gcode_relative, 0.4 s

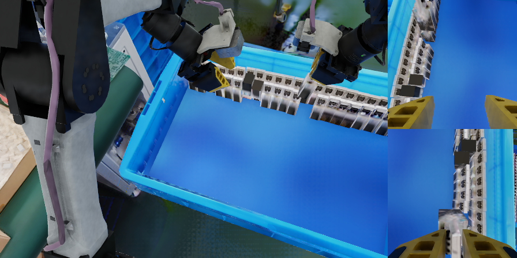R 478 -48 216, 8 48 -87, 100 -6 5, 14. L 417 125 245, -2 -69 -72, -100 -1 3, 46. Camera 56 14 745, 40 25 -88, 28 -95 -14

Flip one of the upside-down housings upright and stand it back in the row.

T1 G91 G1 X9.6 Y1.5 Z-11.6 A-3.6 B-0.1 C-0.2 S0.0
T2 G91 G1 X-0.3 Y0.1 Z0.9 A0.0 B0.0 C0.0 S45.7
